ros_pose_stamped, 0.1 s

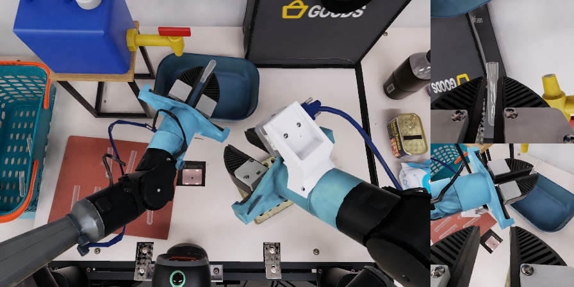R 233 -65 420, 52 56 -64, 66 -74 -12, 31. L 387 -3 343, 91 -33 -26, 40 87 30, 9. Camera 112 -23 849, 28 0 -96, 0 -100 0
right_pose: {position: {x: 0.2327, y: -0.0654, z: 0.4202}, orientation: {x: -0.856, y: -0.295, z: -0.373, w: 0.201}}
right_gripper: {position: 0.0305}
left_pose: {position: {x: 0.3872, y: -0.0025, z: 0.3428}, orientation: {x: 0.256, y: 0.752, z: -0.010, w: 0.607}}
left_gripper: {position: 0.0091}

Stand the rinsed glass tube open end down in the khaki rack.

right_pose: {position: {x: 0.2408, y: -0.0503, z: 0.4124}, orientation: {x: -0.851, y: -0.301, z: -0.378, w: 0.207}}
right_gripper: {position: 0.0303}
left_pose: {position: {x: 0.3157, y: -0.0016, z: 0.3475}, orientation: {x: 0.422, y: 0.666, z: -0.006, w: 0.615}}
left_gripper: {position: 0.0000}
